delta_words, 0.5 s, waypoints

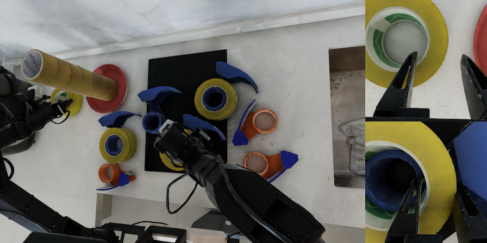R -211 644 22, -35 88 34, 69 0 72, 31. L -732 639 169, -10 81 57, 98 -1 18, 47. Camera 719, -34 93 11, 94 34 0

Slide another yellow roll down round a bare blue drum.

R right 1 down 2 near 1 tipaway 0 open 13 L left 1 down 5 away 4 open 1
